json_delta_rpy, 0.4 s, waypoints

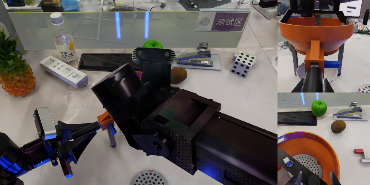R 389 -58 228, 83 -12 -54, -13 -99 1, 32. L 363 87 127, 47 -88 4, -88 -47 -1, 20. Camera 71 -26 604, 65 -1 -76, -1 -100 0

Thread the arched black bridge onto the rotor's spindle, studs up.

{"right": {"position": {"x": -0.7, "y": 3.7, "z": -1.6}, "rotation": {"roll": 1.3, "pitch": 3.4, "yaw": 6.1}, "grip": 0.39}, "left": {"rotation": {"roll": 0.2, "pitch": 0.1, "yaw": -0.4}, "grip": 0.00}}
